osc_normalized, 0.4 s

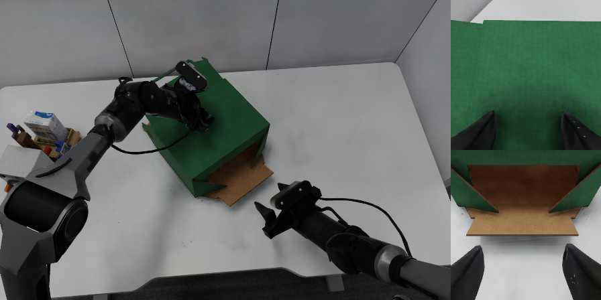R 263 -126 106, 67 48 -56, 58 -81 0, 61. L 475 19 137, 35 -49 -80, -81 -59 0, 50. Camera 12 -15 845, 45 -2 -89, -5 -100 0

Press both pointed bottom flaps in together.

[0.001, -0.002, 0.000, 0.000, 0.000, 0.000, -0.21, -0.002, 0.000, 0.000, 0.000, 0.000, 0.000, 0.00]
